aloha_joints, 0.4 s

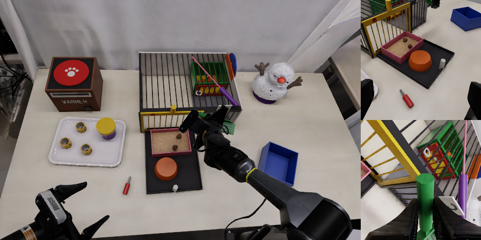R joints 37 88 -52 -64 36 25, 376 -173 202, 76 -11 -64, 52 -49 70, 15. L joints -51 13 -16 -4 33 2, 109 158 231, 56 -70 -44, -78 -63 1, 99. Camera 3 3 867, 48 -11 -87, -3 -99 10
[-0.897, 0.229, -0.279, -0.071, 0.576, 0.030, 0.99, 0.639, 1.543, -0.911, -1.113, 0.628, 0.439, 0.15]

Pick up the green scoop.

[-0.897, 0.229, -0.279, -0.071, 0.576, 0.030, 1.00, 0.754, 1.644, -0.991, -1.078, 0.594, 0.478, 0.00]
